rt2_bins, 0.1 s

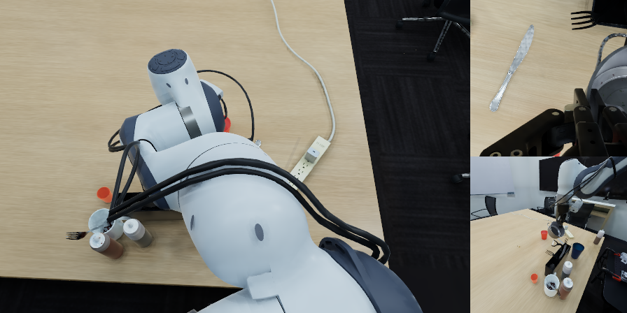R 566 169 241, 1 -9 -100, -12 99 -9, 8. Camera 171 92 986, 46 -1 -89, 0 -100 1

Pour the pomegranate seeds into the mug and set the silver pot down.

0 131 110 120 133 142 117 254
